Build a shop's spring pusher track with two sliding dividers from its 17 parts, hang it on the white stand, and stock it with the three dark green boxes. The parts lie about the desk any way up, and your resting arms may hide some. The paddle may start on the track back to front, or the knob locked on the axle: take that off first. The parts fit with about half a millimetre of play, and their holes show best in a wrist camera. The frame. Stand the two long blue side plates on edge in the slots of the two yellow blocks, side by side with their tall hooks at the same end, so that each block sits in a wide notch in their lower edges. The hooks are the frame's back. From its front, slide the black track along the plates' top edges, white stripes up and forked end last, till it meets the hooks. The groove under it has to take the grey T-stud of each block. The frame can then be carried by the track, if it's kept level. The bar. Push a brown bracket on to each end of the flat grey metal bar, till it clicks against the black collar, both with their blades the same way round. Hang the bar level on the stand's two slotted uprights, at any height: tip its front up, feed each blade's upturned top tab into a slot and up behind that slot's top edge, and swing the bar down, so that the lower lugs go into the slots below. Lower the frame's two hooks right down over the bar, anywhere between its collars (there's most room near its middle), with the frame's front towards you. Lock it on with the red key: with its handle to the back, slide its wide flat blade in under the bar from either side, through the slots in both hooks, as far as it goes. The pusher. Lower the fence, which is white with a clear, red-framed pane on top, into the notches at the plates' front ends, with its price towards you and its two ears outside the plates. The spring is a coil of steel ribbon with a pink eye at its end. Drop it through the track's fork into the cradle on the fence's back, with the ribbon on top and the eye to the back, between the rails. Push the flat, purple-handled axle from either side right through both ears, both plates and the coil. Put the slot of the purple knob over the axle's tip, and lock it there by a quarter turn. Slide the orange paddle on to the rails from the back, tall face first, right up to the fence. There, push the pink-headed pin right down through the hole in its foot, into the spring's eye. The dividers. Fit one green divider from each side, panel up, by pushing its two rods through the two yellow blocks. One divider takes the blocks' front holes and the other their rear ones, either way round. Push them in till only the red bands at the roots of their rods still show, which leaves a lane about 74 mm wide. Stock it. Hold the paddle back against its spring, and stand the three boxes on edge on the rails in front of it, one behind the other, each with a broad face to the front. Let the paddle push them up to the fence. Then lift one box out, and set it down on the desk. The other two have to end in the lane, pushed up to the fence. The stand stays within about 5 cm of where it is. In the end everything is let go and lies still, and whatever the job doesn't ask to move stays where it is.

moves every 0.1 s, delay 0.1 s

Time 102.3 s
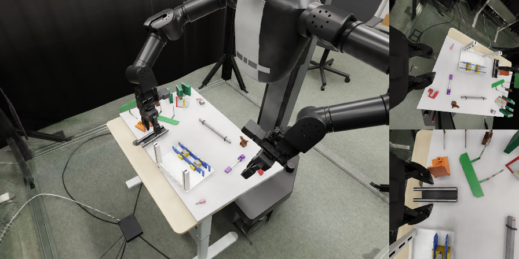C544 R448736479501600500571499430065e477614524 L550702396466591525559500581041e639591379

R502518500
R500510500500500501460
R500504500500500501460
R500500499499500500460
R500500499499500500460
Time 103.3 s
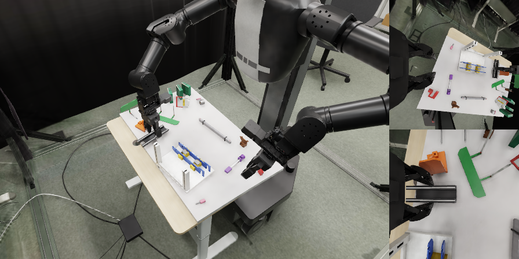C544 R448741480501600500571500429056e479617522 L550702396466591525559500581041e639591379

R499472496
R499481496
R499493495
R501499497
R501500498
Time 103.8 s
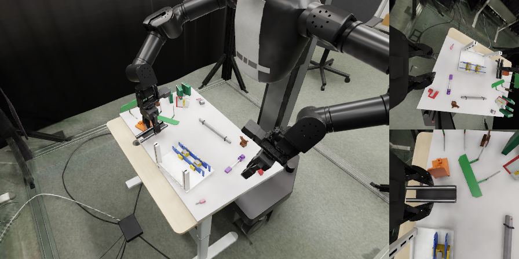C544 R448733480501600500571500429056e476613527 L550702396466591525559500581041e639591379

R500500498
R500499498
R501499498
R501499498
R501499498
hold
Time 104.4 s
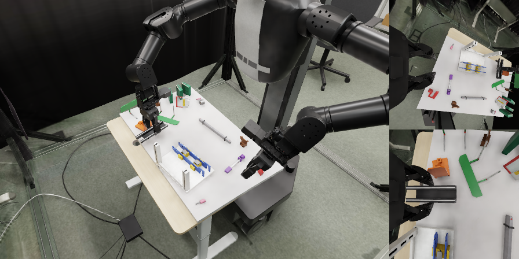C544 R448733480501600500571499430056e476613528 L550702396466591525559500581041e639592379

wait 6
R505488497500506500490 L491509508504502504486
R510477494500513500490 L481517517508504508486
R509480493499511500490 L487519516508503506489
R510486494499510500490 L487519515508503507486
R511488495499513500490 L482521517509504509489
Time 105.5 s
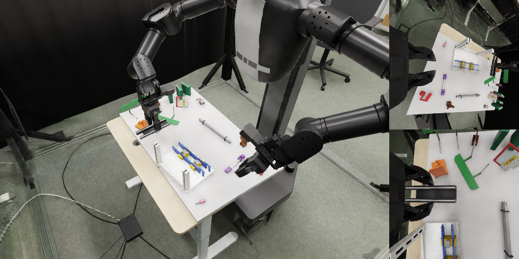C544 R451725478500600500560500420056e474612534 L543707402458584535563499578027e637598379

R510491496499511499490 L487519515507503506492
R509496497500511499490 L486519515507503506500
R508498497500514500490 L481520518509504509500
R507499498500511499490 L486520515507502506500
R507501499500511499490 L486521515507502506500
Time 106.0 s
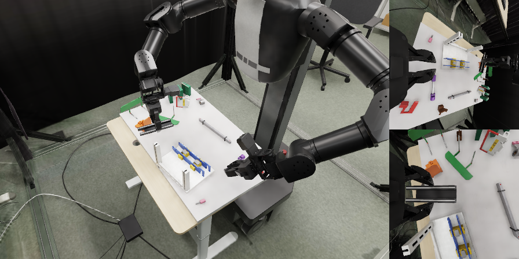C544 R455721476501600500539500408055e475614542 L534717411449570550568497573018e629613381

R506501497500514500490 L480520518508504509500
R508502499500510499490 L486519515507503507500
R508501498500510499490 L486519515507502507500
R506501498500514500490 L481522517508503509500
R507501498500511500490 L484519515507503507500
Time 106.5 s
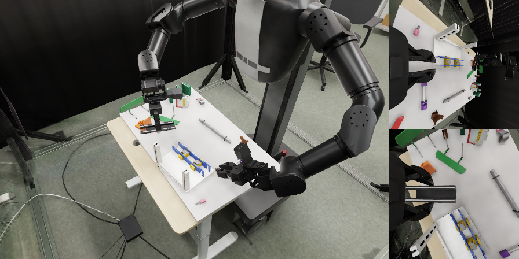C544 R457721474500600500516500401055e476616545 L524725419442552563573499568018e621627387

R508502499500512500490 L492511506503500502500
R507501497500516500490 L497503498e500506506
R510501497500517499490 L498499499e503503503
R510501496499518499490e509514507 L498498501
R510501497499518499490e510515506 L498499502
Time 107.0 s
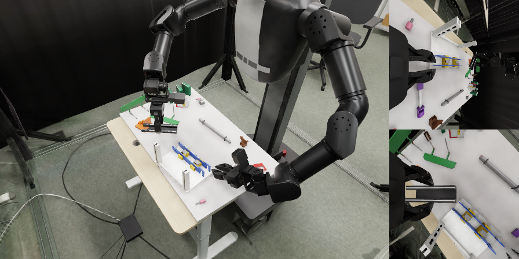C544 R460721472500600499487499401055e479620548 L523728420441550564573498568018e616634392

R511502497500518499490
R511502496500517499490
R512501494500517499490
R511502495500517499490
R512503494499517499490
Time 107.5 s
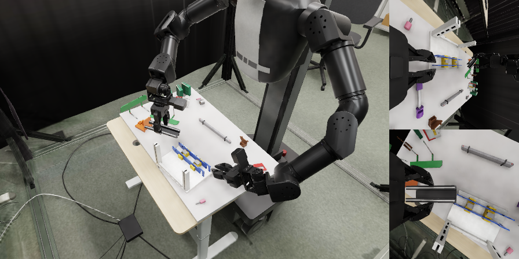C544 R463721471500600500458500409055e483626549 L522728421441550564573498568018e616634393

R513509494500517500490
R515513493500517499490
R515515494500513499490
R509514497500508500490
R506512498500505500490
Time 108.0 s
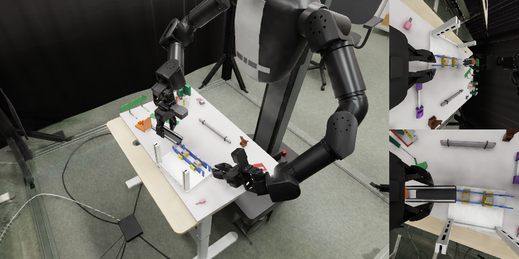C544 R469727468500600499434500425055e487632545 L522728421442550564573498568018e616634393

R505509498500505500490
R504508498500505500490
R504507498500504500490
R504507499500504500490
R504508498500503500490
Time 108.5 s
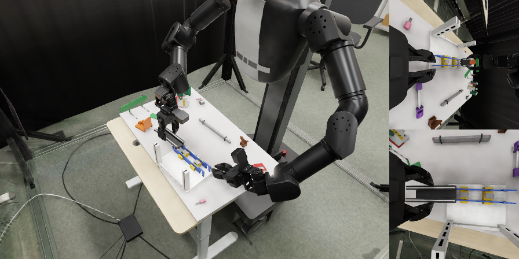C544 R471730467500600499429500430055e490635543 L522728421442550564573498568018e616634393

R503506499
R501503500
hold
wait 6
L497503503
L494505506
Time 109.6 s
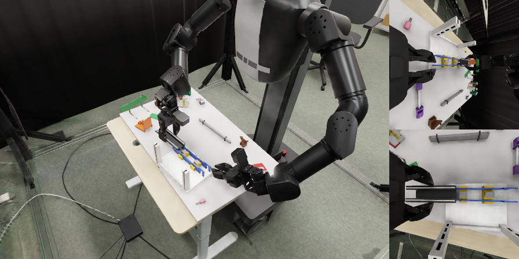C544 R472732467500600499428500431055e491636542 L522728421442550564573498568018e616635393

L492505508
L493504506
L494504504
L495504504
L494504504
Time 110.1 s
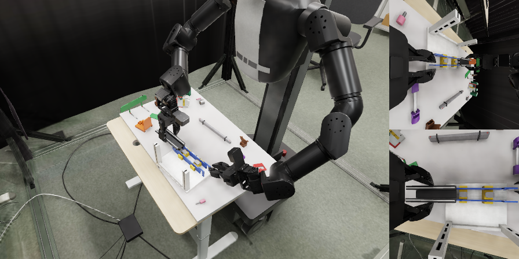C544 R471732467500600499428500431055e491636542 L520731424442550564573498568018e614637395

L495504504
L496503503
L497501501499500501482
L498500500499500501482
L499500500500500500488
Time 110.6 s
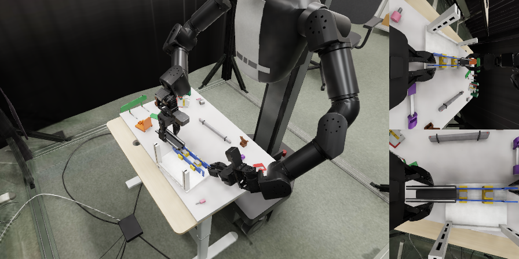C544 R471732467500600499428500431055e491636542 L518732426441550564573499568004e612638396

hold
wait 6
R501502500
R502503500
R502503499
R502503499
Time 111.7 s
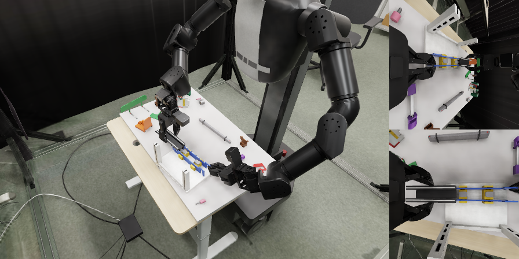C544 R472732467500600499427500431055e491636542 L518732426442550564573499568004e612638396

R502502498
R503501498
R503500498
R503501499
R503501498
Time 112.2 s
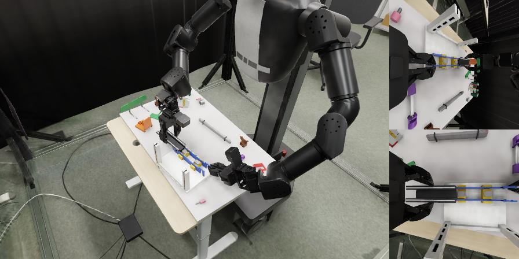C544 R473733466500600499427499431055e492637540 L518732426442550564573499568004e612638396

R503500498
R504500498
R504501498
R504501498
R503500498
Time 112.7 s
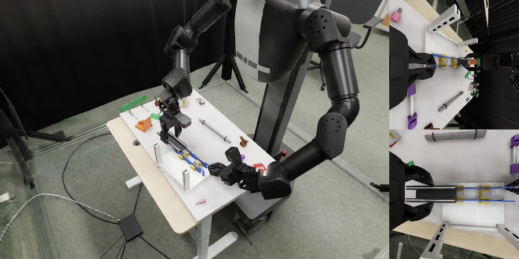C544 R474733464500600499427499431055e492637539 L518732426442550564573499568004e612638396

R503500499
R502500499
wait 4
R506500495
R511501490
R513501487
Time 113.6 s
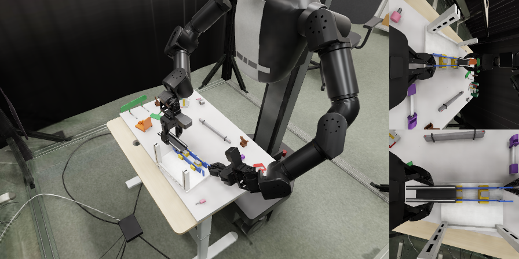C544 R476733462500600499427500431056e493637538 L518732426442550564573499568004e612638396

R511500489
R511500489
R512500488
R511500489
R511500489
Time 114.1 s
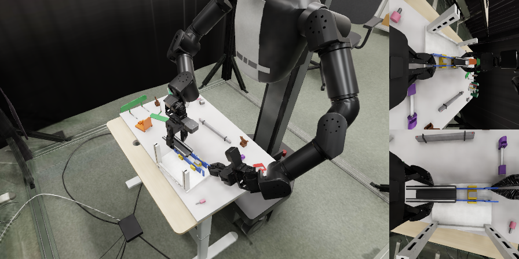C544 R482733456500600499428500431056e495639532 L518732426442550564573499568004e612638396

R511501489
R511501488
R509500491
R507500493
R504501496
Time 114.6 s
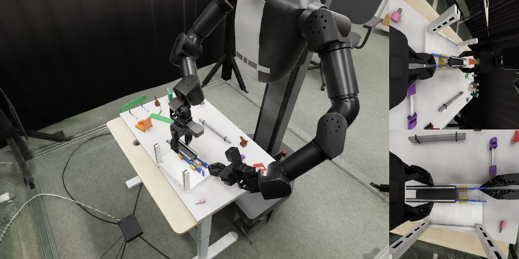C544 R487733451500600499428500431056e497640527 L518732426442550564573499568004e612638396

R503501497
R503500497
R504500496
R505501495
R507501493
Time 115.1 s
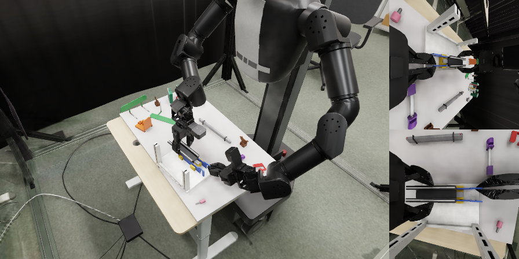C544 R489733449500600499427500431056e498640525 L518732426442550564573499568004e612638396

R510501490
R511500489
R509501491
R507501493
R506501495
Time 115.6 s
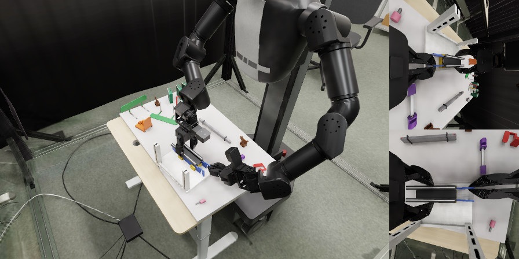C544 R493733444500600499427500431056e501640520 L518732426442550564573499568004e612638396

R504501497
R504501497
R504501497
R505501495
R505501496e498497495
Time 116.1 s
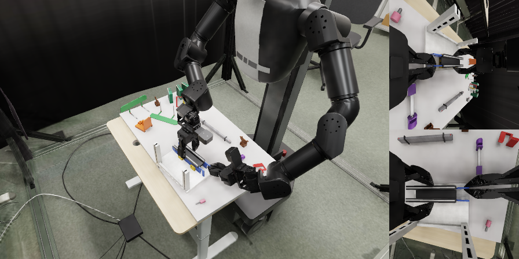C544 R495733441500600499427500431056e502640518 L518732426442550564573499568004e612638396

R503501498e497497497
hold
R502501499
R502501499
R502500499
R502500499
R502501499
R502501499
R502501499
R502501499
R502500499
R502500499
R502501499
R502501499499500499514 L500499500500500500517
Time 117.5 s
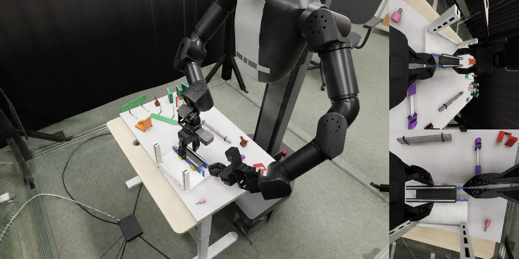C544 R496733441500600499427500431056e502640516 L518732426442550564573499568004e612638396

R502501499499500499514 L500500500500500500517
R502501500500500500512 L500500500500500501514
R500500501500500500505 L501501498500500500506
L501501497
L501501497
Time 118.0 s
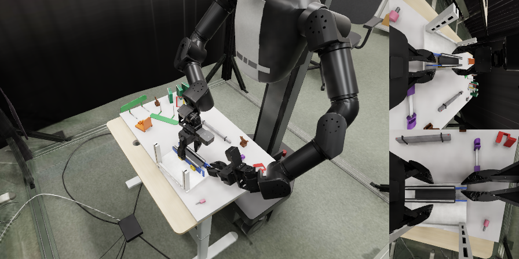C544 R496733440500600499427499431069e502640516 L517732427442549565574499568019e612638396

L501501497
L500500497
L500500497
L500500498
R500492501 L509492489
R500484501 L517484481
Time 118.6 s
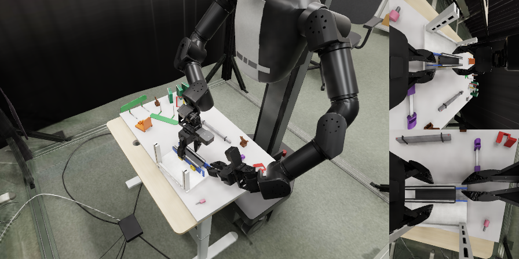C544 R497732441501600499427500431069e502640517 L518731426442549565574499567019e613637395

R498482499 L517478491498499499500
R498485499 L511472509497500498500
R498487500 L508467522
R498492500 L508472524498501499500
R498497499 L508478527498500498500
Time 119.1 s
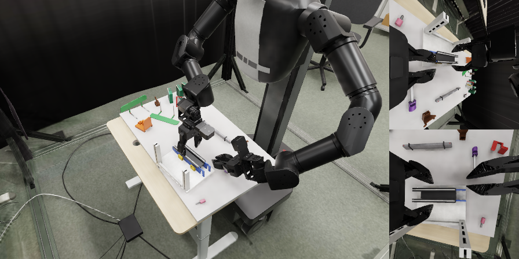C544 R497725441501600498427500431069e499638518 L524718429442553562573500568019e624626387

L508478531498501497500
L506486519
L504491521499501499505
L506496526497500498505
L507493537498501498500
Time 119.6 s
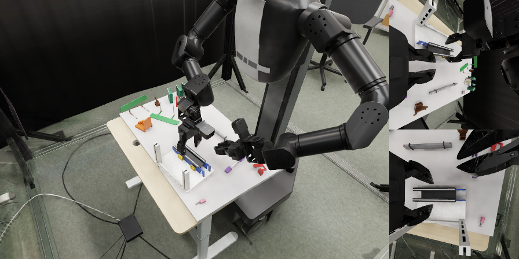C544 R497725441501600498427500431069e499638518 L526712440445557561574499568021e628621385

L506496524e505503504
L506498524499501498505e504506505
L505500528497500498500
Re496496498 L504497538498500499500
Re496496498 L505499526
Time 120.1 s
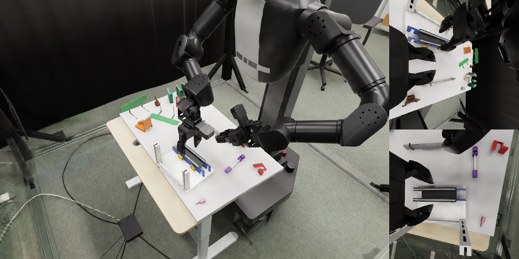C544 R497725441501600499427500432069e498638518 L529711457447562558574500567027e628624387

L506503525499501498500
L506510527497500497500
L506508538498501497500
L505505525
L504511521
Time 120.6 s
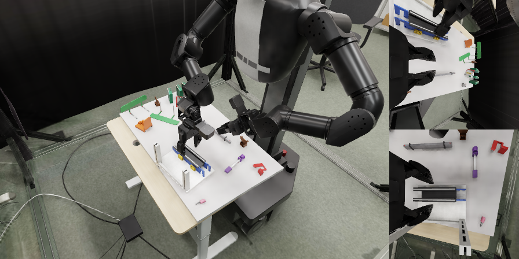C544 R496725441501600499427500431069e497637517 L531713470450565557575499566027e626630391

L505523520498500498500
L508526525498500496500
L504517517
L503516512
L503518509498500499500
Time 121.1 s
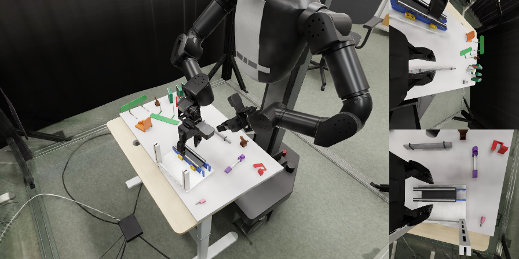C544 R496725441501600499427500431069e497637517 L532722480452568556575499566027e623637397

L504517510
L503513508e500509511
L503512505499500498500
L502510504
L500508502
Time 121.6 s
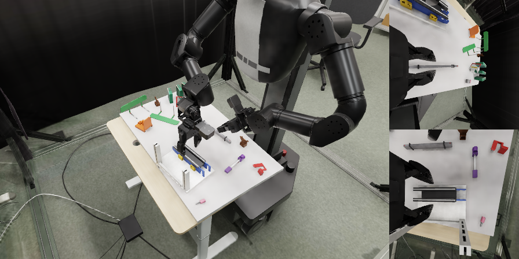C544 R496725441501600499427500431069e497637517 L534728485453569555575499566027e622641401

L502508502
L503508503
Re496496498 L502508503499500499500
Re496496498 L501506501
R498499500 L501503500
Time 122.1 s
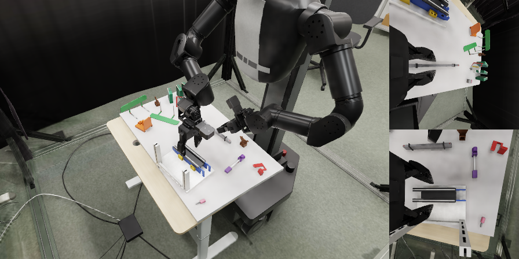C544 R496725441501600499427500431069e497636517 L534730487454570555576498566027e621642403

L501503498
L501503497
L501503497
L501502498
L501502498
L501502498
L501502498
L501502498
L501502498
L501502498
L501501499
L500501499
hold
L496507503
L492514508
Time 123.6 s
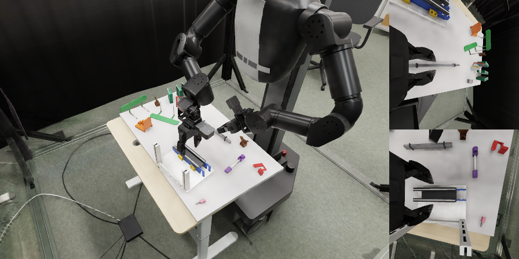C544 R496725441501600499427500431069e496636517 L534732486454570554575499566027e620643404

L491514511
L492512509
L493510508
L493509507
L493509508
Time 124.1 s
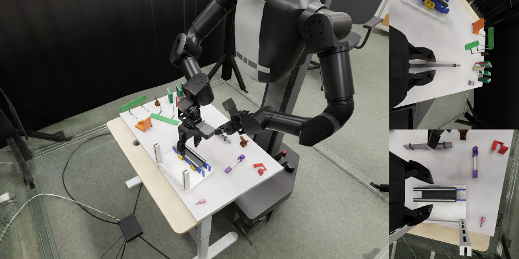C544 R496725441501600499427500431069e496636517 L530738491454570554575499566027e616647409

L493509507
L497505505500500500472
L499501502500500500472
L499500500500500500481
L499500500500500500491
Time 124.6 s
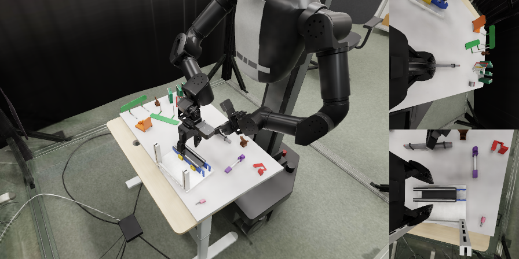C544 R496725441501600499427500431068e496636517 L528741493454570554575499566010e614649411

L500500500500500500491
L500500500500500500491
L500494500
L499488500
L498478500
L497471500
L496480500
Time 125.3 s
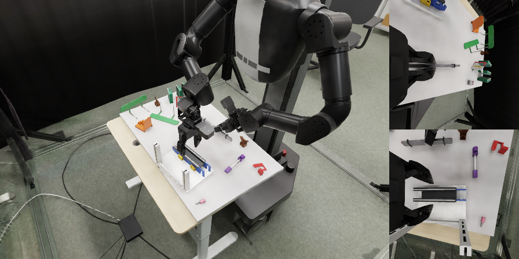C544 R496725441501600499427500431069e496636517 L529734493455571554575498566010e615648410

L496491500
L498499498
L498498499
L498498499
L498498499
L497498499
L497498500
L497498500
L498498500
L498498500
L498498500
L498498500
L501494486499502500491
L504489472497503499491
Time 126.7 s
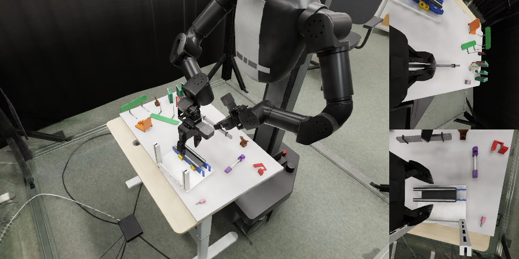C544 R496725441501600499427500431069e496636517 L529731492455571555576498565010e616646407

L505489462496504499491
L503492478498503499491
L503493477497502499491
L506489473497504499491
L507489464496504499491
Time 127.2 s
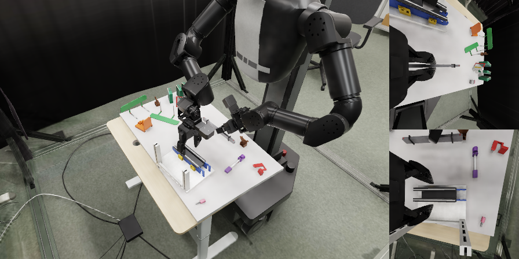C544 R496725441501600499427500431069e496636517 L532727477460575553580500560010e618639398

L503493477498502500491
L503493478498503500491
L506490473497505499491
L506489463496504499491
L503492477498502499491e508489493
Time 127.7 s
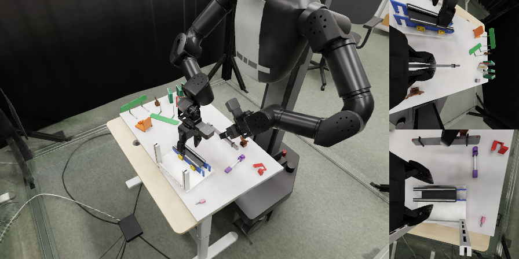C544 R496725441501600499427500431069e496636517 L536723463465578552584501555010e621631390

L503493477497503499491e508490494
L507490474497504499491
L506489464496504499491
L502492476498502500491
L502492477498502500491
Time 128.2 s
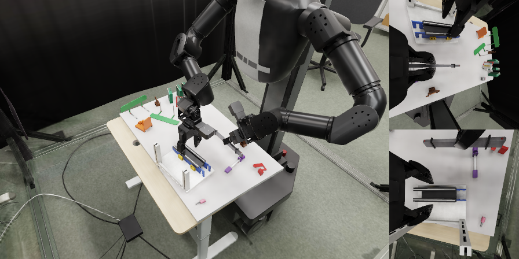C544 R496725441501600499427500431069e496636517 L538719451469581550587502550010e624623385

L507491472497504499491
L506489463496505499491
L503492476497503499491
L503494475497502499491
Re497496498 L507491471498504499491
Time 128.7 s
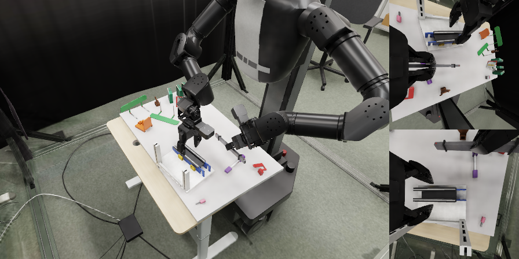C544 R496725441501600499427500431069e496636517 L542715439475584549590502544010e627615381

Re497496497 L506490462496504499491
L503494474497502499491
R512497507498501498500 L503493476498503499491
R525494514495501496500 L506491470497505499491
R532493517494501495500 L506490459495504499491
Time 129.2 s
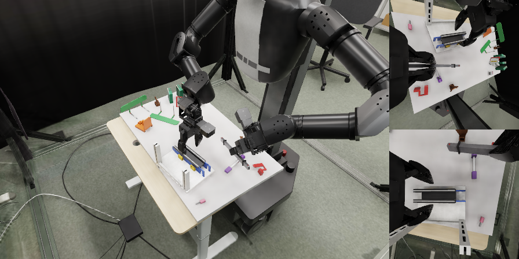C544 R501723443503600495427499432069e495636521 L545710425480586547593502536010e629609379

R520496510497501496500 L504493475498502499491
R520497509496501496500 L503494476498502499491
R525496513493502495500 L506491471497504498491
R533498519492501493500 L506489460496504499491
R521499512496501495500 L503493474498502500491
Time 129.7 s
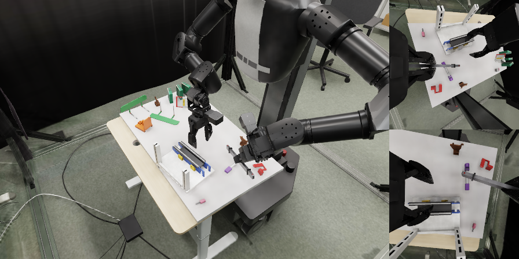C544 R513721450510598484426497433069e497641534 L548706411485588545596501530010e631603378

R520500510495501494500 L504494474497502499491
R524499511492502493500 L507491471497504498491
R529502519492502492500 L507489461496504498491
R520501511496501495500 L504493475498502499491
R521500512495502494500 L500498489
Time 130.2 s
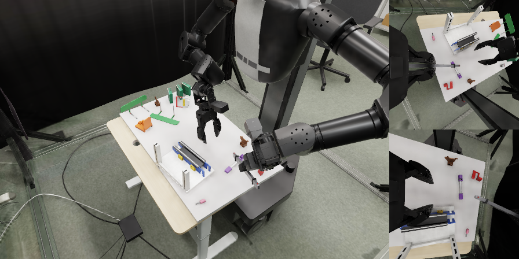C544 R523721456519595474424497435069e504644551 L551702397490590541597500525010e632600377

R528498513491502492500
R528502519493502492500
R528502518493502492460
R530500517491502491460
R528502519493502492462
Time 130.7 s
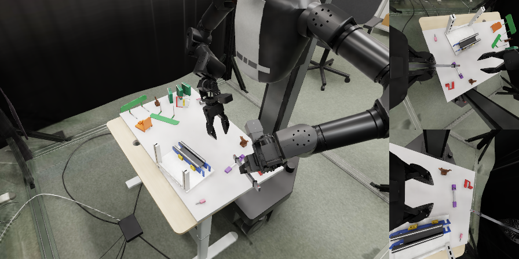C544 R537720461531585458422497437041e512644567 L551702397490590541597500525010e632600377

R527504518494502493481e521493532
R529505517493502493492e521492530
R529508520494502493500
R517508515498501496500
R513507512499501497500
